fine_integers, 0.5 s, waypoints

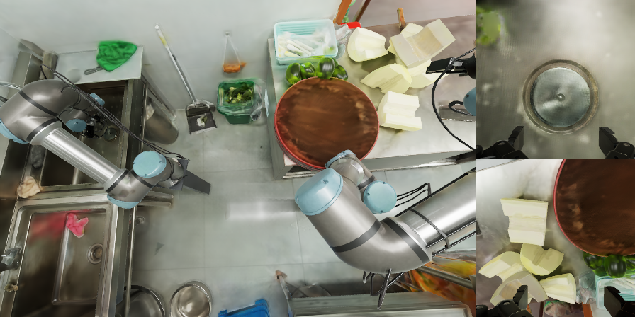R 374 -511 430, 50 -1 -87, 0 100 -1, 87. L 236 1077 -179, 0 -1 -100, -100 5 0, 87. Camera -118 3 980, 24 11 -96, 16 -99 -7
37450,-51118,42998,-97,26176,-137,8722,23625,107692,-17869,21639,-22694,73,8714

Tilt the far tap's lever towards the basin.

37441,-51097,42993,-85,26173,-140,8760,25534,114728,-9041,21970,-24980,-7133,8760
